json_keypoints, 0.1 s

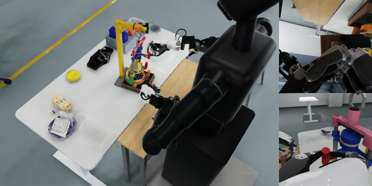R 437 -12 262, 23 95 -20, 97 -24 -1, 15, tips -15 126 190, -16 169 200, -26 128 150, -48 134 143, -69 139 137. L 317 87 164, 19 -95 -24, 95 24 -20, 19, tips 57 137 190, 60 178 201, 60 135 146, 80 139 136, 101 145 128. Camera -145 775 1143, 40 -48 -78, -77 -64 0
{"right": {"points": [409.5, -126.3, 285.3, 420.3, -7.8, 262.0, 454.0, -16.0, 261.7], "thumb": [-14.8, 125.9, 190.3], "index": [-16.4, 168.9, 199.6], "middle": [-26.3, 127.5, 149.7], "ring": [-47.7, 133.9, 143.5], "little": [-68.8, 139.3, 137.3]}, "left": {"points": [295.1, 201.4, 193.1, 335.9, 91.8, 160.0, 299.1, 82.6, 167.8], "thumb": [57.3, 136.7, 190.3], "index": [60.1, 178.4, 200.6], "middle": [59.8, 135.4, 146.1], "ring": [79.7, 139.3, 136.2], "little": [100.6, 144.6, 128.3]}}

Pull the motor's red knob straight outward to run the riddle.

{"right": {"points": [408.8, -125.2, 280.7, 426.8, -8.7, 256.1, 446.2, -13.5, 256.0], "thumb": [-14.7, 125.7, 190.4]}, "left": {"points": [295.1, 201.3, 193.2, 327.0, 89.5, 161.9, 307.9, 84.8, 165.9], "thumb": [57.3, 136.4, 190.4], "index": [60.1, 178.0, 200.5]}}
